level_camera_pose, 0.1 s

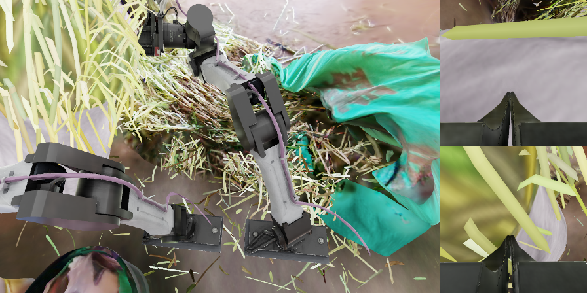R -248 397 479, -97 -21 -11, -22 64 73, 0. L -542 433 212, -44 36 82, 44 -71 55, 0. Camera 842, -4 89 45, 100 4 0
R438599370403479489478564573000 L365608303456536582544429555000

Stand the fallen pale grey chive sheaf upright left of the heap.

R438607368402485485478568571000 L369606309466531589546423545000
